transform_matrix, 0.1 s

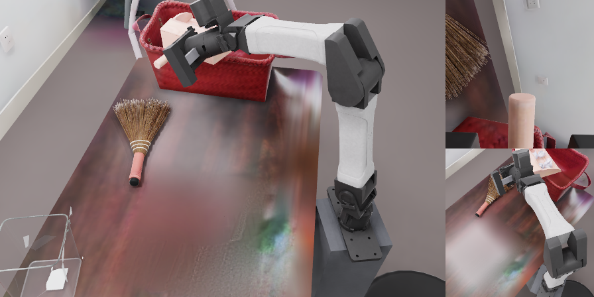R 374 -394 219, 73 -42 -54, 43 -34 84, 17. Camera 358 516 837, -8 -68 -73, -99 11 0
matrix: 0.534 0.427 0.729 0.374 0.842 -0.345 -0.415 -0.394 0.074 0.836 -0.544 0.219; gripper: 0.017

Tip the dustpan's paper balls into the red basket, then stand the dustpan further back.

matrix: 0.513 0.320 0.797 0.367 0.816 -0.471 -0.336 -0.402 0.268 0.822 -0.502 0.250; gripper: 0.000
